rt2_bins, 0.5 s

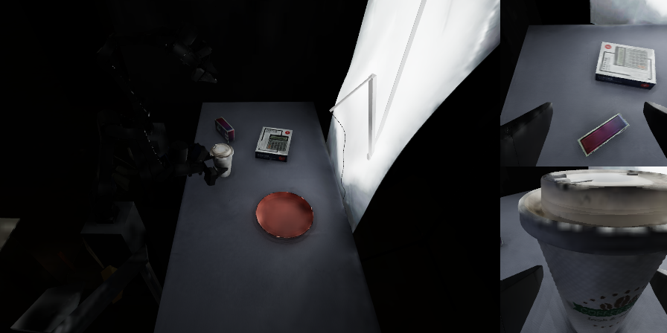R 383 -29 60, 83 48 -27, 50 -87 -1, 86. L 354 254 281, 76 1 -65, 2 -100 0, 74. Camera 520 -871 849, -2 72 -69, 100 2 -1

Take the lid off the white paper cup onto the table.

0 134 130 126 128 128 128 0 128 128 128 128 128 128 31
